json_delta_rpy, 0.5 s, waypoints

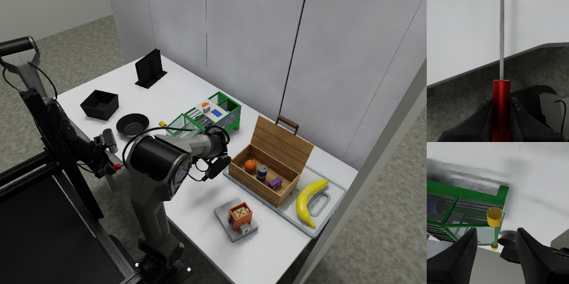R 281 -105 124, 23 60 -77, -96 3 -27, 42. L 57 59 75, 39 -14 -91, -33 -94 0, 18. Camera -122 -603 836, 48 49 -73, 72 -70 0

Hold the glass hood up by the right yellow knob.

{"right": {"position": {"x": 14.2, "y": 30.0, "z": -37.8}, "rotation": {"roll": -0.2, "pitch": -0.8, "yaw": -0.5}}, "left": {"position": {"x": 0.2, "y": 0.4, "z": 0.1}, "rotation": {"roll": 0.1, "pitch": -0.1, "yaw": 0.0}, "grip": 0.00}}
